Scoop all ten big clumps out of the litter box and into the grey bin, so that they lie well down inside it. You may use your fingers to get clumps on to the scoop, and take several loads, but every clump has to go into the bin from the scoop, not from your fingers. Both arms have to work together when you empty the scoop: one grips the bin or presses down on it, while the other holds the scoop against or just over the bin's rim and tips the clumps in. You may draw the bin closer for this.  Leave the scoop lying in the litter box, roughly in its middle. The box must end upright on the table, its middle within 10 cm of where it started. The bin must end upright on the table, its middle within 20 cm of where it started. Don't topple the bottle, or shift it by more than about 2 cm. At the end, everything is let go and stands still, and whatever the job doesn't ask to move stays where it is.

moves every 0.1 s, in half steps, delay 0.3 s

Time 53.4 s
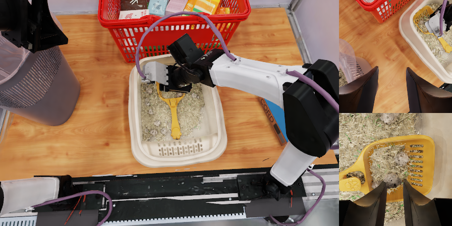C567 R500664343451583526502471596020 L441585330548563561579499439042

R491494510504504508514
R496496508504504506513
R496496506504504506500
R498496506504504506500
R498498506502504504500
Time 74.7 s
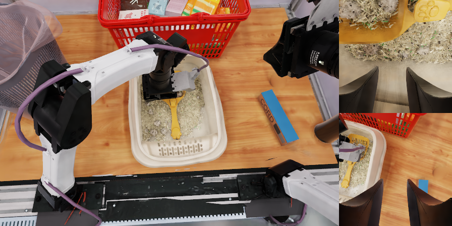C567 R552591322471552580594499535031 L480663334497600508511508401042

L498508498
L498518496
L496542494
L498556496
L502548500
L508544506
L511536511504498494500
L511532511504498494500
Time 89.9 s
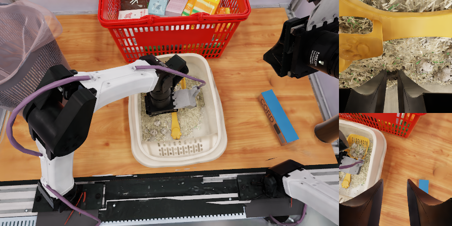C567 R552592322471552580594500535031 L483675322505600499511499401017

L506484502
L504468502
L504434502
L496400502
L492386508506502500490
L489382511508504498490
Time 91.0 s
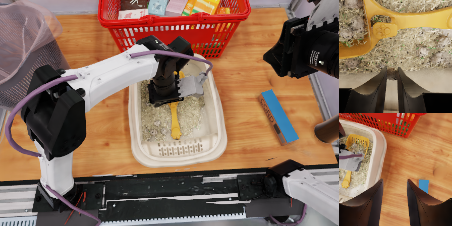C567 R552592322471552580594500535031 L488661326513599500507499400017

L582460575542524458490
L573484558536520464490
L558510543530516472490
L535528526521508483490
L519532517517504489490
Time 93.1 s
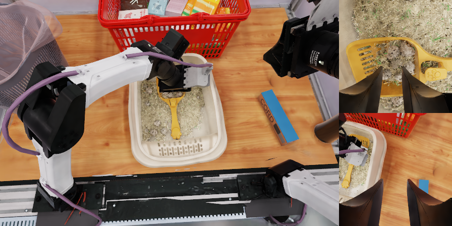C567 R552592322471552580594500535031 L502662343542589516492521403029

L390500490497486558500
L392504496497486558500
L398502498499486554500
L412496501501488546500
L430500502502490534500
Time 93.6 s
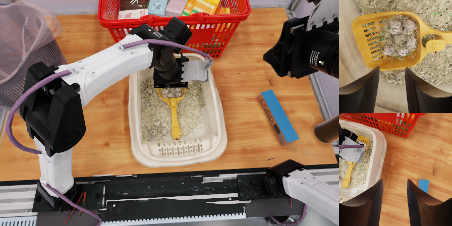C567 R552592322471552580594500535031 L494657342526595516491518402039

L446502503505492526500
L456506506505494520500
L460508504505494518500
L462510502505494516500
L464512502505496516500
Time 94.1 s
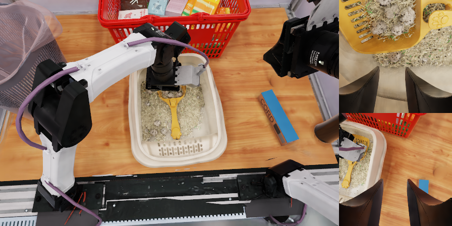C567 R552592322471552580594500535031 L485660342507599514492514401039

L468516502505496514500
L472516504505496512500
L474512505505496510500
L474508505505496510500
L476502507507496510500
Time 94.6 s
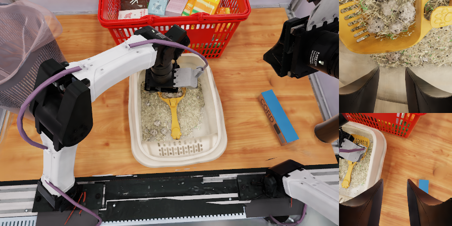C567 R552592322471552580594500535031 L484662341505599513492513401039

L476500507507496510500
L474498505505496510500
L474498503505496510500
L474498503505496512500
L474500503505496512500
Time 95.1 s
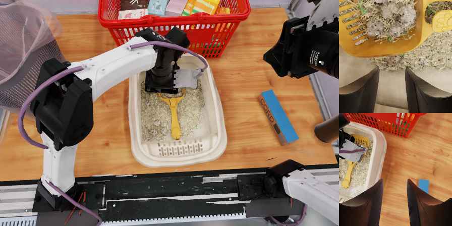C567 R552592322471552580594500535031 L484663342505599514492514401039

L474498503505496512500
L474498503505496510500
L474496503505496510500
L474496503505496510500
L474496503505496510500
L474496503505496510500
L474496503505496510500
L476496503506496508500
L484492503504496506500
L492488504
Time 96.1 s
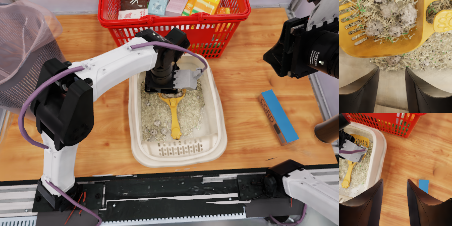C567 R552592322471552580594500535031 L483664342503599514492514401039

L498486504
L500486502
L500486502
L500486502
L500486502
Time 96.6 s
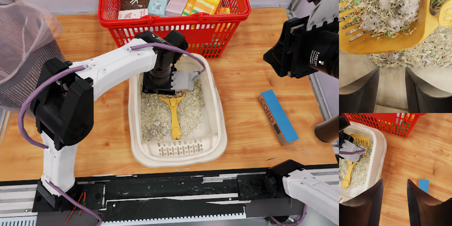C567 R552592322471552580594500535031 L480665342499599515492514401039

L500486502
L500486502
L500488502
L502488502
L502488502
L502488502
L502496502504492500500
L502506504504486502500
L502526504504474508500
L502546504501466512500
L504562502499470514500
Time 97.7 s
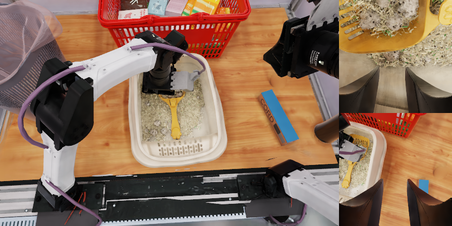C567 R552592322471552580594500535031 L480665342498599515493514401039

L500568496497476512500
L498556494500484508500
L504542496502490504500
L506540498502494502500
L504540494
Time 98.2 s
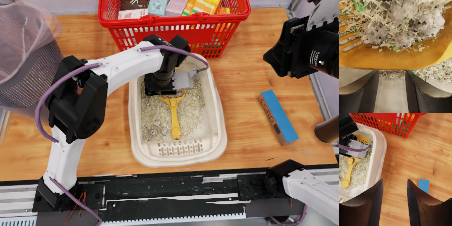C567 R552592322471552580594500535031 L479673343489598514508515401039

L502538492
L505534490
L505520490
L505506490
L505506490498500502460
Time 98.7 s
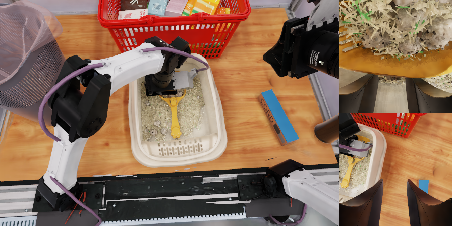C567 R552592322471552580594500535031 L479674344489598516511517402039

L505506490498500502460
L507506490498500502475
L507506490498500500475
L507506490498500500475
L506506492
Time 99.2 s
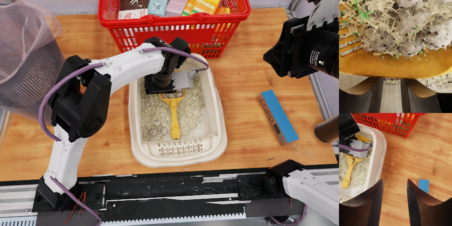C567 R552592322471552580594500535031 L479674344489598515511517402025

L506506492
L507506490
L507506490
L507506490
L507506490
L507506490
L507506490
L507506490
L506506492
L504506492
L502506494
L502506496
L502506496
L502506496
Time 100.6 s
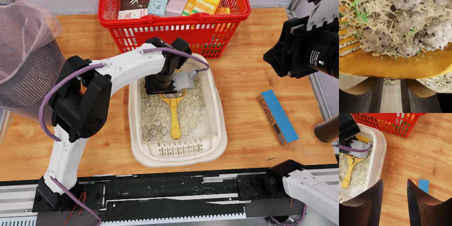C567 R552592322471552580594500535031 L479674343489598516511517402025

L502506496
L502506496
L500506496
L500506496
L500506496
L500506498
L500506498
L500506498
L500506498
L500506498
L498488498
L498472498
L498432498
L502394502
L504372506504500496490
L502366500504500492490
L502396492505500482490
L510416493510498468490
L526432499517496453490
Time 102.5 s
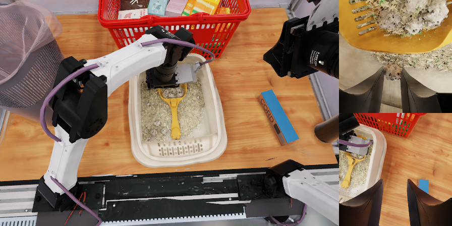C567 R552592322471552580594500535031 L481662344489598516511517402025

L534450504521496445490
L545464513525496439490
L551470523528494433490
L558468531528494431490
L566460540530494432490
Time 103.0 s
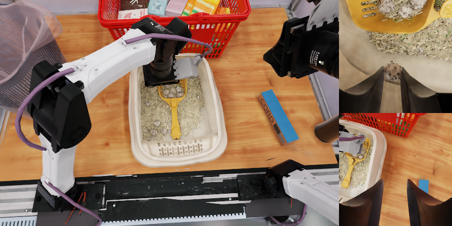C567 R552592322471552580594500535031 L483655339506598519514518403025

L588460543527494441490
L606466542525496453490
L596468537520498465490
L585502529515498475490
L575530526511500483490
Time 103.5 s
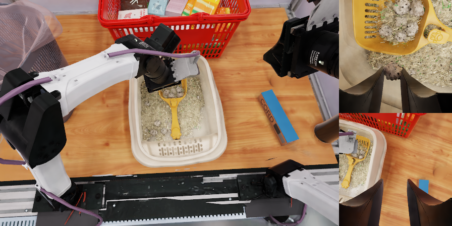C567 R552592322471552580594500535031 L490657340529592527523521405025

L553526527511498485490
L535526526509498486490
L521520525511498489490
L517510523511498489490
L513506521509498490490
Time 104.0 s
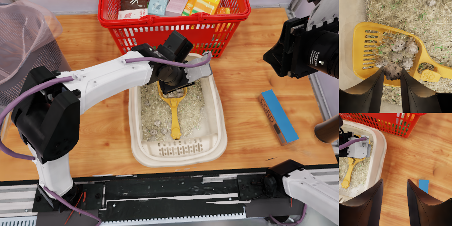C567 R552592322471552580594500535031 L501662342536588530525522406025

L511498519506498492514
L511492519506498492513
L509494517506498492512
L509492517506500492500
L509492517506500492500
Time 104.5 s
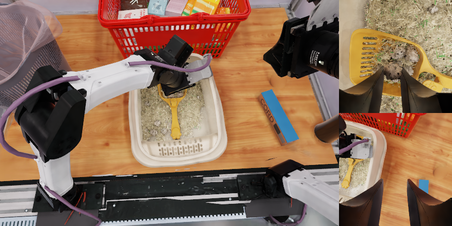C567 R552592322471552580594500535031 L502665343538587532526523406031

L507492516506500494500
L507494516506500494500
L505474514506500494500
L505454514506500494500
L484436503500496500500
L464416492494492504500
L443422475487486509500
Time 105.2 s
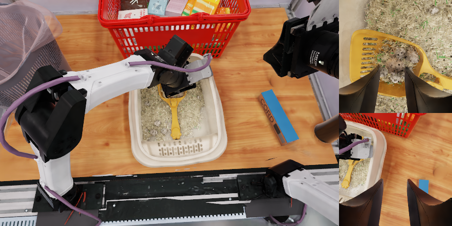C567 R552592322471552580594500535031 L502665342538587532526523406037

L428434460483484513500
L426446458483482513500
L439458447481480515500
L452468433479478519500
L465470438481480515500
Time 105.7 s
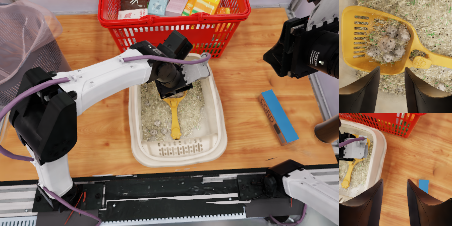C567 R552592322471552580594500535031 L495660335528593523528514405037

L478468433483480515500
L492466433485482513500
L495468438485484513500
L496470456489486509500
L494486470494488506500
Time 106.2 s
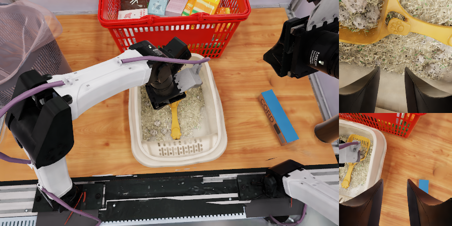C567 R552592322471552580594500535031 L488660324515598511536505407037

L493498480496488506500
L495508484496492504500
L495512484496494504500
L493516486496494506500
L492518492496496504500
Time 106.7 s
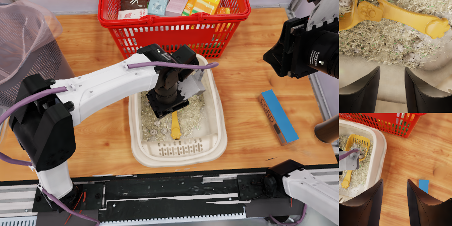C567 R552592322471552580594500535031 L489658315509599505542501409037

L494520496
L492524498
L496522502
L500516504
L502510506
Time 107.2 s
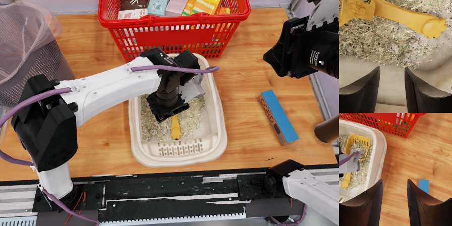C567 R552592322471552580594500535031 L488661313506600502544500410037

L502506506
L502504506
L502504506
L500504506
L500504506
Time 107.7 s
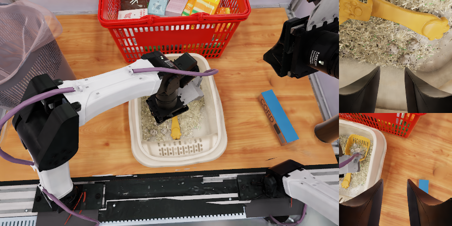C567 R552592322471552580594500535031 L488662312506600502544499410037

L500504506
L500504506
L500504506
L500504506
L500504504
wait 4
L500510502
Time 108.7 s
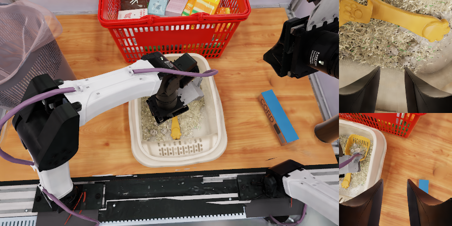C567 R552592322471552580594500535031 L488663313506600503544500410037

L498522502
L500546502
L500560502
L502552504
L506546506
L509536511
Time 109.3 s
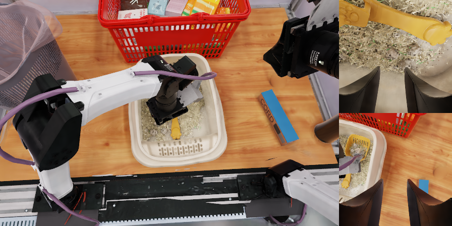C567 R552592322471552580594500535031 L488667312506600502544500410037

L509532511
L506532508
L506528506
L506526506
L506526506
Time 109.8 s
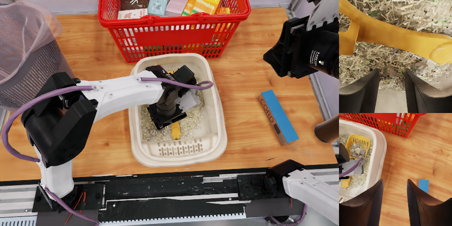C567 R552592322471552580594500535031 L488675312506600502544499410037

L504526506
L506512506
L504498506
L504498506502500498462
L506498506502500498462
L504500504500502498476
L504498504500502500481
L502498504500502500481
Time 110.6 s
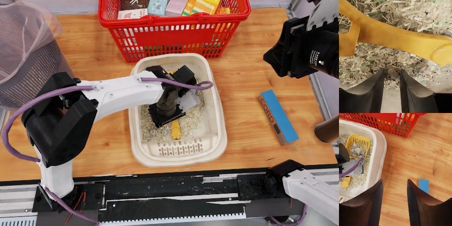C567 R552592322471552580594500535031 L488675312506600503544500410021

L504498504500500500481
L502498504
L504498504
L502498504
L502498504
L504498504
L504498504
L502498504
L502498504
L502498504
L502498504
L504498504
L504498504
L502498504
L504498504
L504498504
L504498504
L502498504
L504498504
L504498504
L502498504
L504498504
L504498504
L502498504
L504498504
L504498504
L502484504
L502468504
L504434504
L502404504
L501386510504504496490
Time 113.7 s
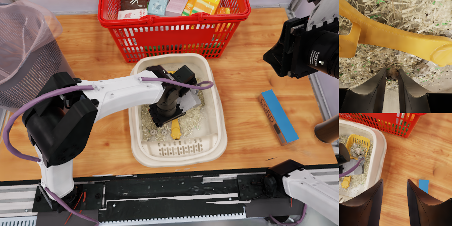C567 R552592322471552580594500535031 L488675312505600502544500410019

L495382516504506494490
L492402540511512491490
L492424566517518487490
L492448566517520487490
L498462576521524485490
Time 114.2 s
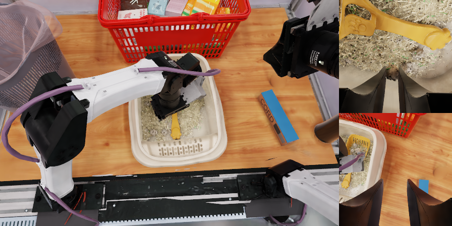C567 R552592322471552580594500535031 L490663315507600503543500410019

L509466585525528481490
L517468585525528479490
L531470588529532474490
L544476583532536472490
L556480575534538470490
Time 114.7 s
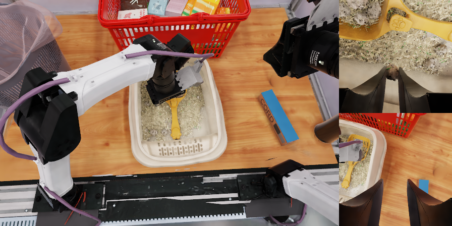C567 R552592322471552580594500535031 L488658328513599511533506406019

L562484568536540470490
L553506553531534474490
L544524542527530477490
L532528532519520483490
L527526527515514485490
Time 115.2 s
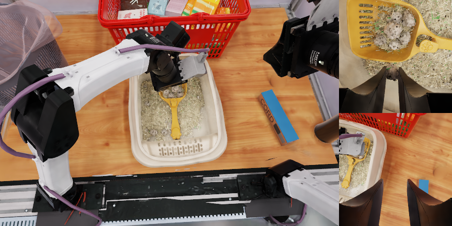C567 R552592322471552580594500535031 L495658340529593522517517403019

L521510523513508487490
L513506517509506490490
L509500513506504492514
L509496513504504492514
L507496510504502494513
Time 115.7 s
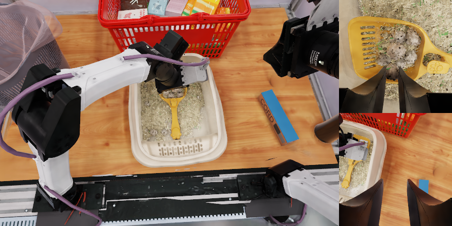C567 R552592322471552580594500535031 L498664342535590525510523403019

L506498508504502494500
L504498506504502496500
L504498506502502496500
L504498506
L502480506
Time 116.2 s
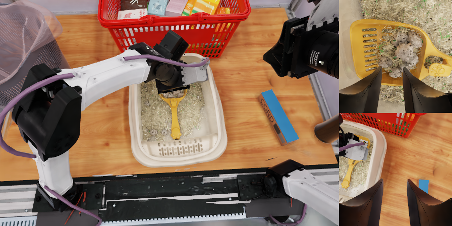C567 R552592322471552580594500535031 L498664343536590526510524403032

L502460504
L492442496496500500500
L485424489490498503500
L469434472479492511500
L452456453469488518500
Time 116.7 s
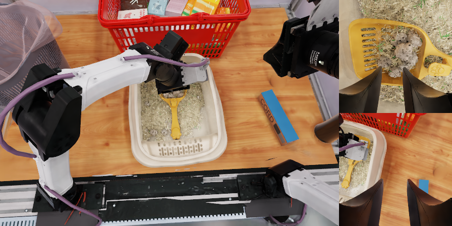C567 R552592322471552580594500535031 L498664343535590525510523403032

L446482425463486524500
L447500403458484528500
L459504412463486522500
L471500408467486520508
L483494403471488516508
